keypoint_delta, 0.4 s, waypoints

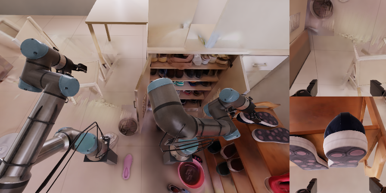R 693 669 332, 86 51 -9, 10 1 100, 88. L -402 547 551, 2 87 50, -100 3 -3, 87. Camera 1244, 1 83 56, 100 -1 0

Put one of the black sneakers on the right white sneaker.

R483598506523449499524448499
